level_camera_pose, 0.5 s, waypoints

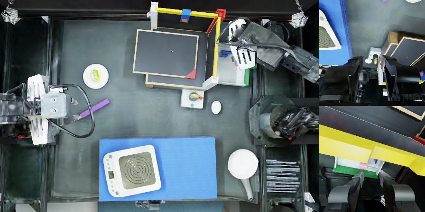R 279 708 247, 23 96 14, -24 -9 97, 30. L -210 554 32, 49 87 6, -12 0 99, 28. Camera 848, 2 100 8, 100 -2 0
R570677312523596514476491597030 L447638258549587506488500599028

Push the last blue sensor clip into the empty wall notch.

R568693317516599498512500599030 L447638258549587506488500599029
